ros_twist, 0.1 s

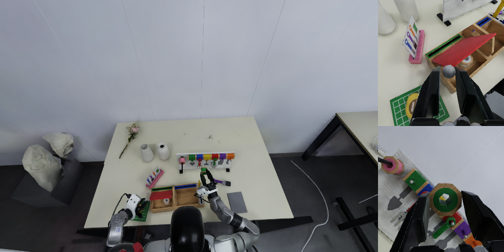R 341 -90 223, 91 30 29, -1 -69 73, 37. L 229 229 163, 68 -48 -56, -58 -82 0, 17. Camera -54 -19 1076, 65 0 -76, -4 -100 -3

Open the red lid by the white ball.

right_twist: {linear: {x: -0.003, y: -0.017, z: -0.003}, angular: {x: 0.00, y: 0.00, z: 0.00}}
right_gripper: {position: 0.000}
left_twist: {linear: {x: 0.108, y: 0.010, z: 0.047}, angular: {x: -0.32, y: -0.05, z: 0.16}}
left_gripper: {position: 0.010}
